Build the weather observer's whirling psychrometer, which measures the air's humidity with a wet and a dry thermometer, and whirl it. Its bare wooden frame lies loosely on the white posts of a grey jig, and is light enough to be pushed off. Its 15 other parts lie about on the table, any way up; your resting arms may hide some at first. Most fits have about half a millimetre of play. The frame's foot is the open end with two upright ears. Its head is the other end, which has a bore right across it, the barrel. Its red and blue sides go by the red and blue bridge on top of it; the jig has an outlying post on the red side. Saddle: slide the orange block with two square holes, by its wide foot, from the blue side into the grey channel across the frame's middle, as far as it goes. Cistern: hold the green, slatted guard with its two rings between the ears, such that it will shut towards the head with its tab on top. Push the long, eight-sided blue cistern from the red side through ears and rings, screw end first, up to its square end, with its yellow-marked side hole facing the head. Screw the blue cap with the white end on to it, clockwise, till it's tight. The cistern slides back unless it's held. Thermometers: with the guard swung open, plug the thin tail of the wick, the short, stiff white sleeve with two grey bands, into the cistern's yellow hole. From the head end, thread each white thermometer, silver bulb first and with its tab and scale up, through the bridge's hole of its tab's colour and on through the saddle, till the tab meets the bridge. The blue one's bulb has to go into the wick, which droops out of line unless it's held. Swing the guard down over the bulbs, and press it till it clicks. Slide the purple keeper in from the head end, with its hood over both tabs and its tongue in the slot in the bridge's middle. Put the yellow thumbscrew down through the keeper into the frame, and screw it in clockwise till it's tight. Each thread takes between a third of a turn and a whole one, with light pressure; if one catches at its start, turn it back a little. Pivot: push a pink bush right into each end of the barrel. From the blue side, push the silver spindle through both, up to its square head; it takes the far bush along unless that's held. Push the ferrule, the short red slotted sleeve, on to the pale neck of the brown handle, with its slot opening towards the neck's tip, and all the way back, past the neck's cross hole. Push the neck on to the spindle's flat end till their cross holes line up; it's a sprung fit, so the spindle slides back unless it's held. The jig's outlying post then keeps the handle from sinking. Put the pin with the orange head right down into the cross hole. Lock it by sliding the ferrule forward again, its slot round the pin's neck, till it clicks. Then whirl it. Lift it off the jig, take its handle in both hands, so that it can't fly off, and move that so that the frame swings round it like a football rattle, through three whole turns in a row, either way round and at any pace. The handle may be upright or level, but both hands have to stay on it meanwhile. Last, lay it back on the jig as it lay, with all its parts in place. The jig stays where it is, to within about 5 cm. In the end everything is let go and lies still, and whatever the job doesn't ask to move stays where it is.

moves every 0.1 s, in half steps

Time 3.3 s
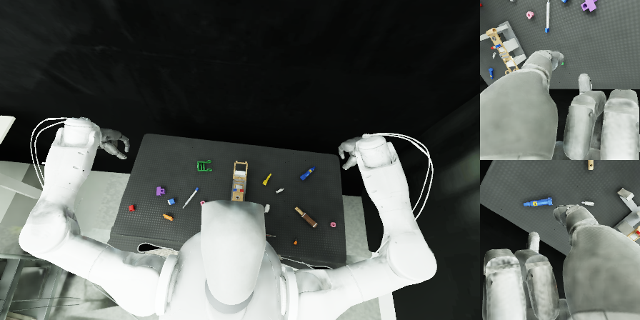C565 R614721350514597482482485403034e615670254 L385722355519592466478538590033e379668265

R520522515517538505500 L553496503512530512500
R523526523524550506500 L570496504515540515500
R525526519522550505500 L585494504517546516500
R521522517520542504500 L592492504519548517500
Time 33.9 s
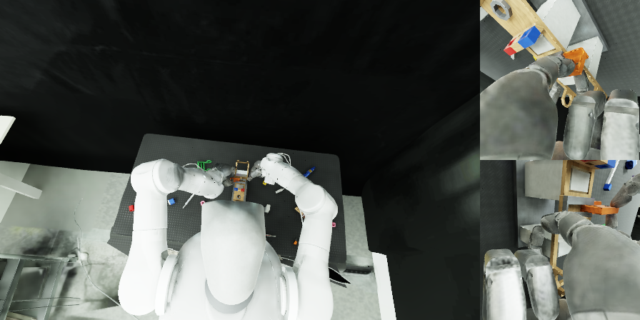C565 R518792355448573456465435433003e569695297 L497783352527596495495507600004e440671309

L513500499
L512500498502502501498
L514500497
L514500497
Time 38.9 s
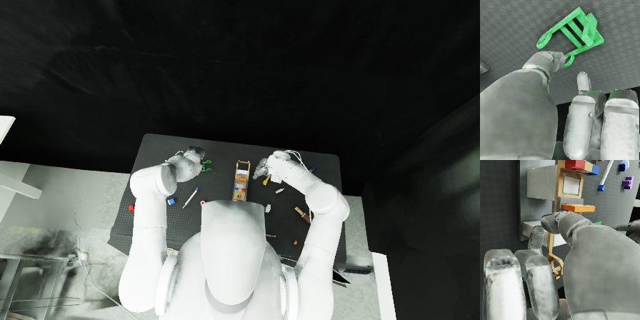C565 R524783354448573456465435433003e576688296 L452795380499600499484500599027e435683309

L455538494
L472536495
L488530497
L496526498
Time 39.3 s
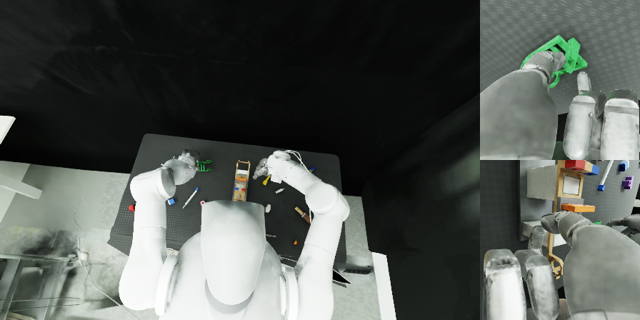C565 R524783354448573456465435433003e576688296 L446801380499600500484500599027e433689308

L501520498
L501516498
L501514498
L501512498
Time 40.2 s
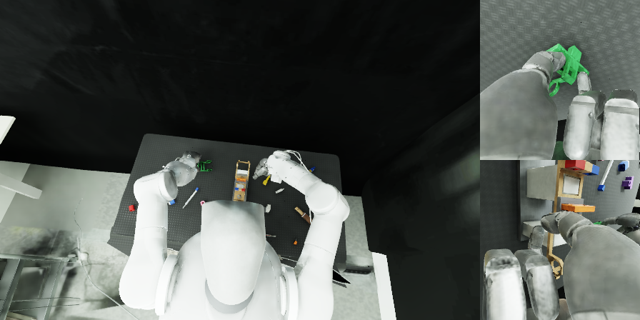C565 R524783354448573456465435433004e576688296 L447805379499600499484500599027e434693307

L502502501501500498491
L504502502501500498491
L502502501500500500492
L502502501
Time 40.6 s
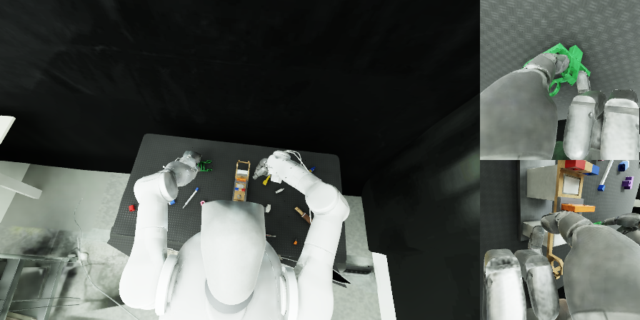C565 R524783354448573456465435433004e576688296 L447805380499600500484500599017e434694307

L502502501500500500484
L500500500500500500485
L500500500500500500489
L500500500500500500489
L500500500500500500489
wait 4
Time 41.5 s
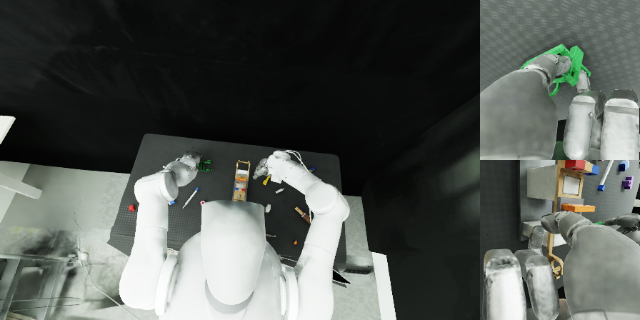C565 R524783354448573456465435433004e576688296 L447806380499600500484500599013e434694307

R513502501504492495535
R524504499509486489535
R539506499514478482518
R552510500518470477500
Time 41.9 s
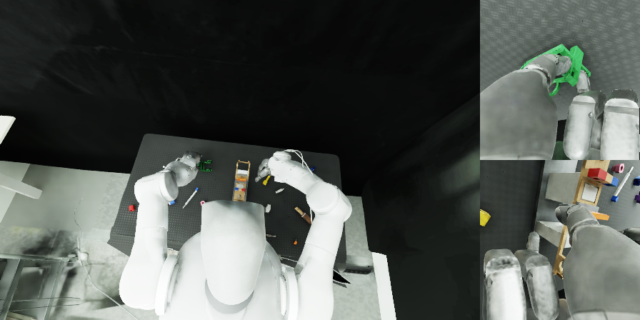C565 R531785354463582456468444423037e577685295 L447806380499600500484500599013e434694307

R563510500522464473500
R569512501524460469500
R569512501527460468500
R570512499527460468500
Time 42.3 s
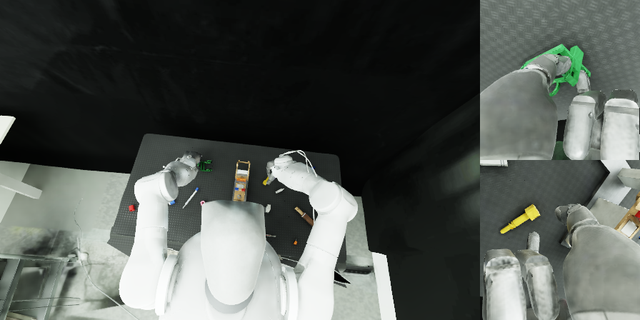C565 R546788354496594466483466407037e578680295 L447806380499600500484500599013e434694307

R572510500524460469500
R570512499524460469500
R570512499527460468500
R570512499527458468500
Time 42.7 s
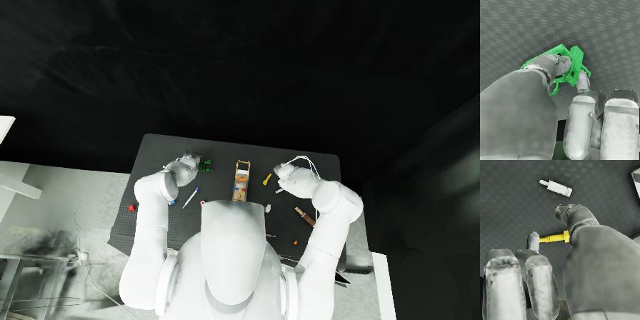C565 R560791353524596485504484401037e578675294 L447806380499600500484500599013e434694307

R570512499524458469500
R570512499524460469500
R569514497527460468500
R569514497527460468500
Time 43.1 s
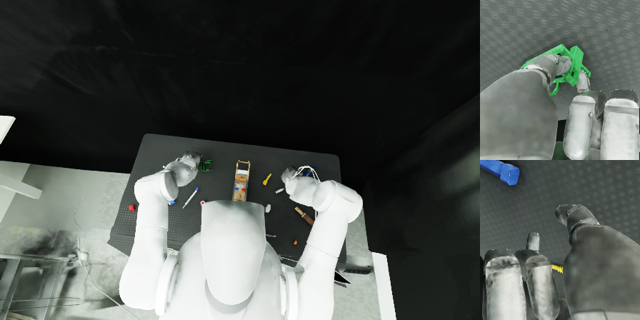C565 R578793353549585519536500407037e578675294 L447806380499600500484500599013e434694307

R569514497524460469500
R569514497524458469500
R556514496520466474500
R545512497515474480500e603540450
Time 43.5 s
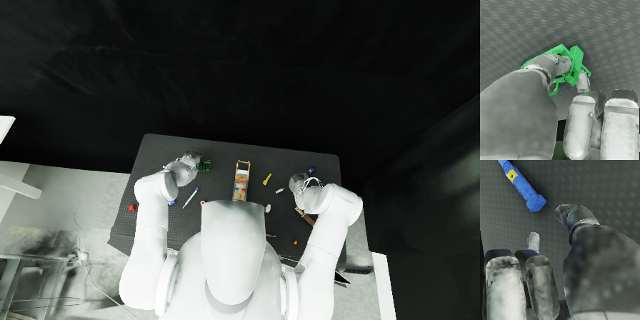C565 R591796353556568547562504421037e581681293 L447806380499600500484500599013e434694307

R533506499508492491500
R513504495
hold
hold
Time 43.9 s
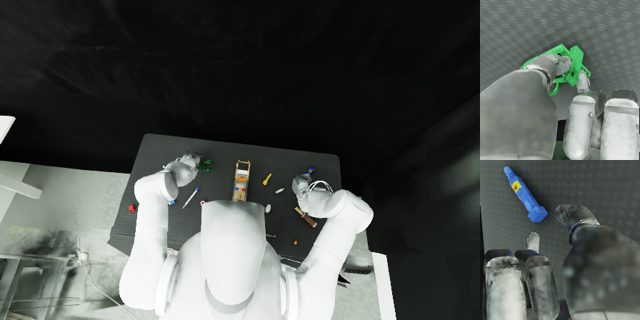C565 R594797353557566549563504422037e588684290 L447806380499600500484500599013e434694307

hold
R499510517
R500522535
R498532540
R498534540e499554497
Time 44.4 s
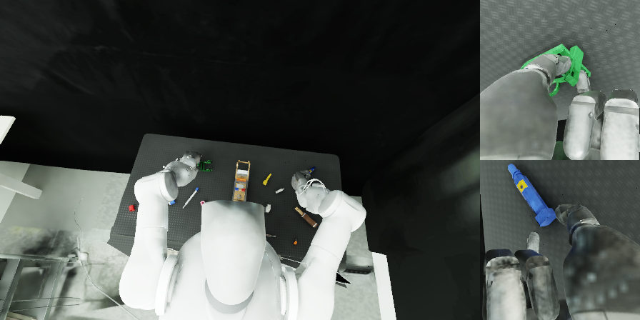C565 R594801361557566550563504422037e586690291 L447806380499600500484500599013e434694307

R501532529e505548493
R513530516
R506526511
R506520507
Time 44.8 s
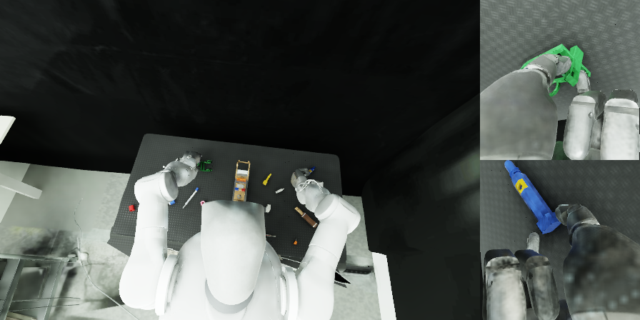C565 R595806364557565549563504422037e586698290 L447806380499600500484500599013e434694307

R505516504
R503512503
R501510503
R501508503
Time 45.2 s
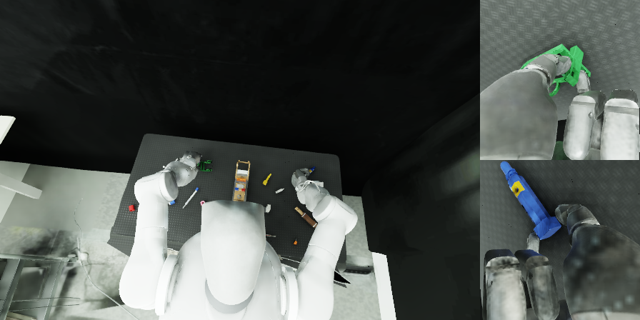C565 R597809365557565549563504422037e585701290 L447806380499600500484500599013e434694307

R499506502e507508494
R500502500e509506495
R503500497
hold
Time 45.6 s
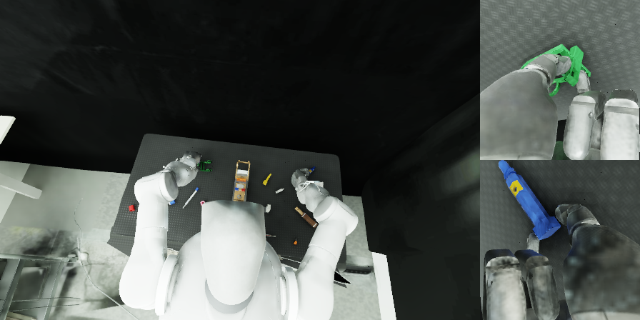C565 R596809365557566549563504422037e586702289 L447806380499600500484500599013e434694307

hold
hold
R500504500500498500491
R497506501500498500491
R496506500500500500492
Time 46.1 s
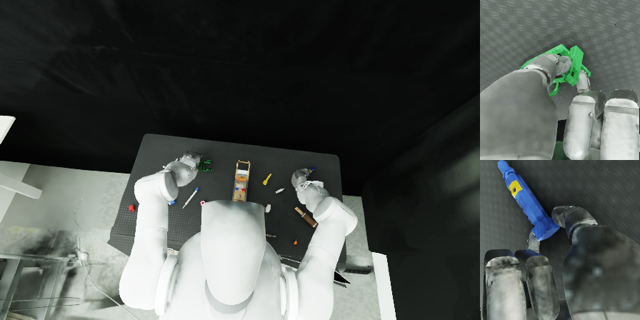C565 R596810366557566550563504423029e586703289 L447806380499600500484500599013e434694307

R496504500
R500502500500500500474
R500500500500500500475
R498500499500500500480
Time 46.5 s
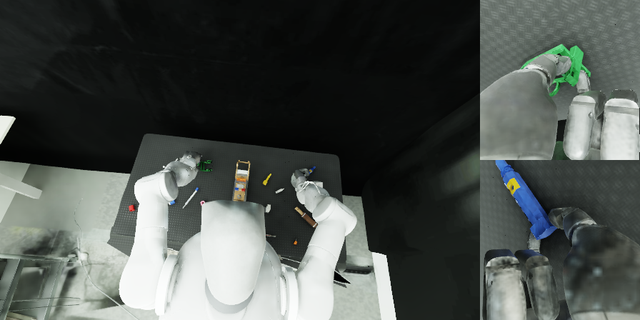C565 R596810366557566550563504423023e585703289 L447806380499600500484500599013e434694307

R500500500499500502480
R499500502500500500480
hold
hold
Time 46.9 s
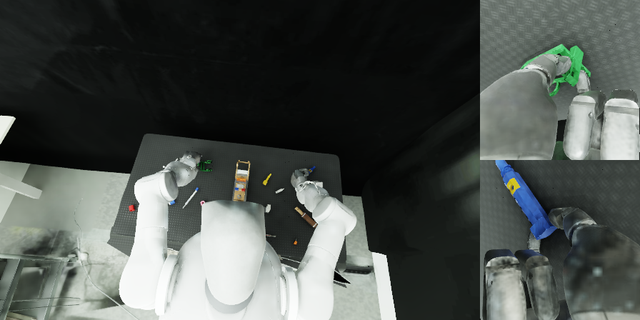C565 R596810366557566550563504423023e586702289 L447806380499600500484500599013e434693307

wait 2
R500476500 L500476500
R500452500 L500452500
R503432497500514511490 L521438517507514503490
R501424487496528520490 L545438528515530506490
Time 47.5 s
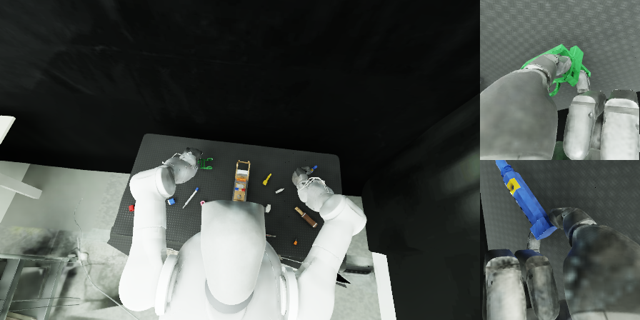C565 R596800364556570544557506418023e590693288 L450796381497600503491497600013e434685308

R498432480494542530490 L565442532518544508490
R491448475493552538490 L574448531519550510490
R485466468491554542490 L580450525521552511490
R481474468490554544490e546490459 L582450522521552511490
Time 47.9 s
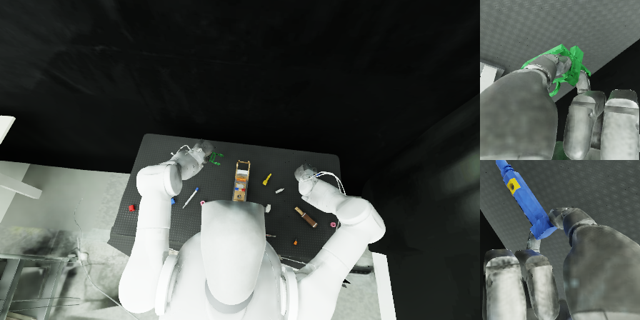C565 R593791359548585523525512404023e598684282 L464786387494598517524485596013e441680309

R475482468488552545490e541500461 L582450517519552512490
R470486468488552545490 L581450513521552513490
R463488469488552545490 L579450507522552514490e522480499
R460490472488550545490 L580452501521554513490e519480497
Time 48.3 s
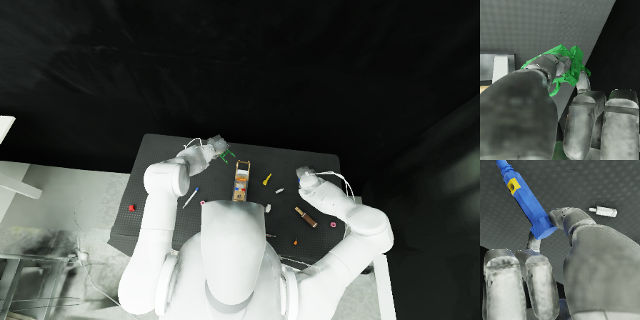C565 R585787351516599498478502402023e605685275 L483775389495593537564475572013e449675309

R454490476488550545490 L574452499522552516490
R452490480488550545490 L575454493521554517490
R449490483488548545490 L575456488523556518490e522480494
R447490486489546545490 L570458484523556518490e515480495
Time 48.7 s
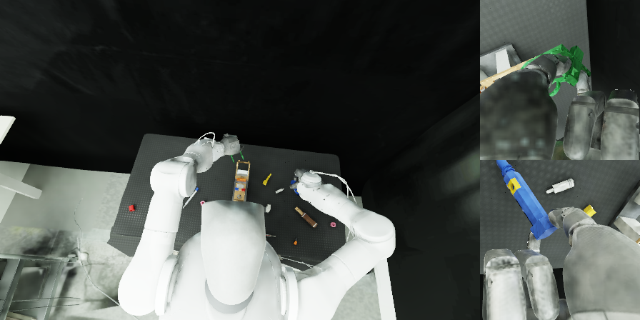C565 R573785347479597489447480418023e608687271 L499766387501585552591477535013e455670308

R446488494489546547490 L563460483522554520490
R447486497489548547490e501504498 L562462481525554524490
R448484504489548545490e499500502 L551482482520546519490
R448482511491546546490 L539502484515536515490e502508501
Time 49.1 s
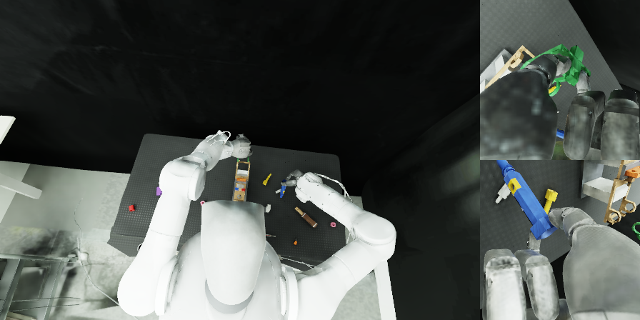C565 R561781348443582496434452443023e609689270 L510760383510577563599489497013e462668306

R451484514491546548490 L519518491508518508490e479518509
R456482516491546548490 L499522502
R462482523491548548490e497510503 L497516501
R467484527490548550490e496510505 L500504500
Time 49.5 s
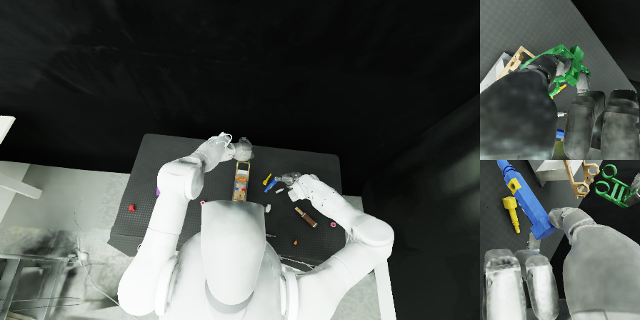C565 R552777352419556517442424471023e609693269 L512764383512576564599491493013e459671307

R472482536491546548490 Le472506505
R479488535490548550490 Le464508509
R487494536490548550490 L495502502
R493500536490548550490
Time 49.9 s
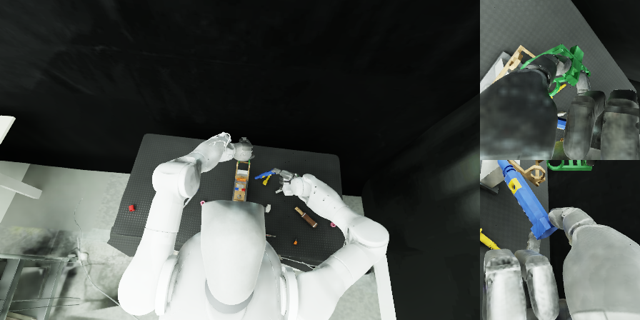C565 R548774360414525545469405494023e608700269 L512764383512576564599491492013e455672308

R500512537490548550490
R506522537490548550490 Le465510507
R503538529491538537490 L495500502e460512507
R498552521493526527490 L492500503
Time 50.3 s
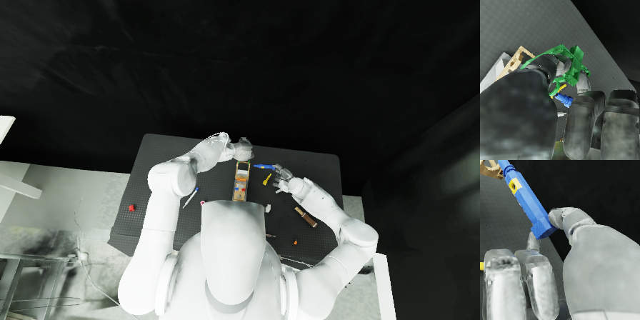C565 R549779368428504569500400506022e605709269 L511764383512576564599491493013e452673309

R489542511496512514490
R484530502
R491512501
R496502500 Le482508501
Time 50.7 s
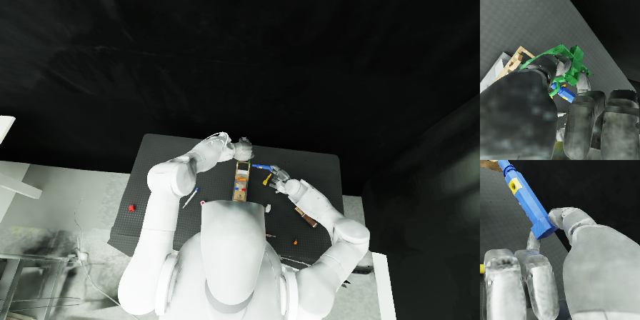C565 R547785369430502571504400507022e602713271 L512763383512576564599491492013e451673309

R500500500 Le486506503
hold
hold
hold
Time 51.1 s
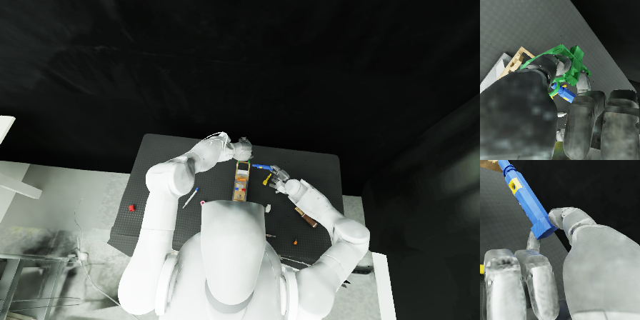C565 R547785369430502571504400507022e602713271 L511763383512576564599491493013e450674309

hold
hold
hold
hold
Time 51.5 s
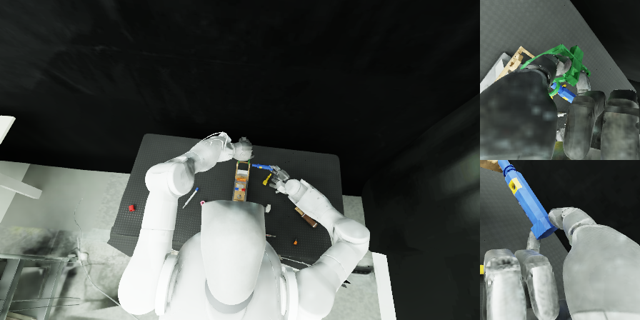C565 R547785369430502571504400507022e602713271 L512763383512576564599491493013e450674309

L499506497500502500490
L497510497497504501490
L499506497
hold
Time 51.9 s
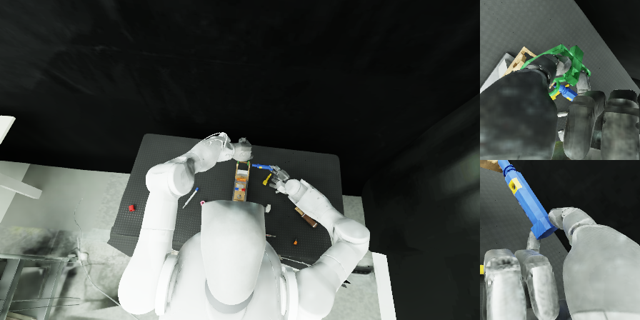C565 R547785369430502571504400507022e602713271 L511765382512577563599491491013e450675309

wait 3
L502500501
L504502502503498499490
hold
hold
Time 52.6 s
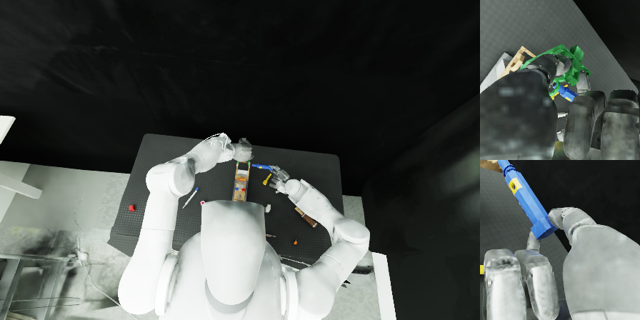C565 R547785369430502571504400507022e602713271 L511765382512576564599491492013e450675309

hold
hold
L500504500
L500508500
L500512500
